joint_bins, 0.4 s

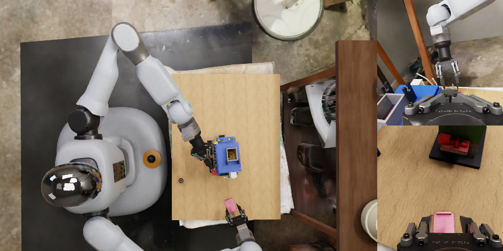R joints 19 44 -72 56 35 12 -77, 548 -261 79, -11 51 -86, 97 22 1, 48. L joints 136 34 -91 -119 -74 6 9, 460 -48 285, 35 -83 -43, -93 -26 -25, 0. Camera 343 132 1992, 2 1 -100, 99 -12 2

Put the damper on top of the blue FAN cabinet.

128 128 126 129 125 127 131 121 128 128 128 128 128 128 128 0
